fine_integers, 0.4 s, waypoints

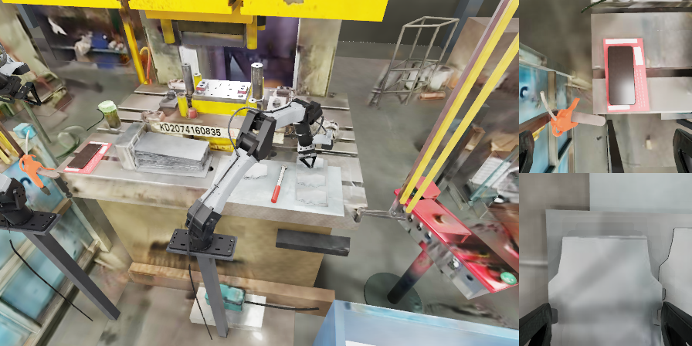R 427 -644 41, 0 -33 -94, -100 -1 1, 77. L 274 354 300, 43 -1 -90, -1 -100 1, 98. Camera -450 -548 770, 72 9 -69, 14 -99 1
42665,-64357,4066,20496,-20185,3414,7692,27435,35448,30027,30536,-107,6893,9820

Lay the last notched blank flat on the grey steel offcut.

42897,-65288,3801,20390,-20176,4034,6652,27427,35449,30033,30536,-107,6891,9820
